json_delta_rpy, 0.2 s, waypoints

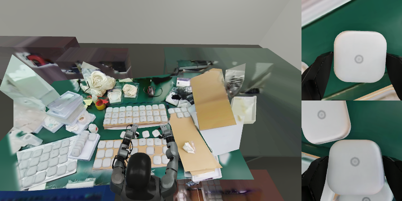R 391 -138 23, 28 20 -94, 34 -93 -10, 64. L 401 120 8, 38 -15 -91, -35 -94 1, 64. Camera -48 -43 1029, 65 3 -76, 5 -100 1

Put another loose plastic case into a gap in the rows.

{"right": {"position": {"x": -0.2, "y": 0.0, "z": 0.8}, "rotation": {"roll": 0.0, "pitch": -0.1, "yaw": 0.1}, "grip": 0.66}, "left": {"position": {"x": 0.0, "y": -0.4, "z": 0.0}, "rotation": {"roll": -0.1, "pitch": -0.1, "yaw": 0.0}, "grip": 0.66}}
